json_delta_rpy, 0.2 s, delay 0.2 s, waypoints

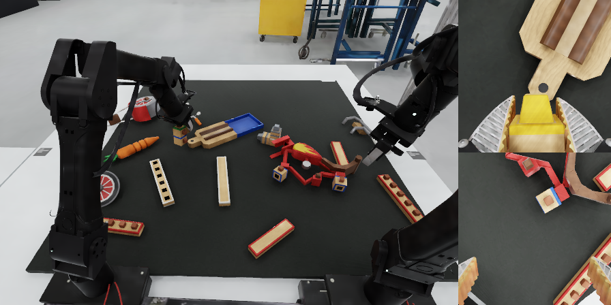R 242 -314 202, 17 18 -97, 72 -69 0, 80. L 486 181 87, 32 -21 -92, -48 -88 3, 30. Camera -195 -3 566, 75 4 -66, 4 -100 -1

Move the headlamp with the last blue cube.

{"right": {"position": {"x": -0.6, "y": 0.0, "z": 0.0}, "rotation": {"roll": -0.6, "pitch": 0.1, "yaw": 0.5}, "grip": 0.89}, "left": {"position": {"x": -67.2, "y": -19.0, "z": -12.0}, "rotation": {"roll": -2.4, "pitch": -6.9, "yaw": 28.5}, "grip": 0.00}}
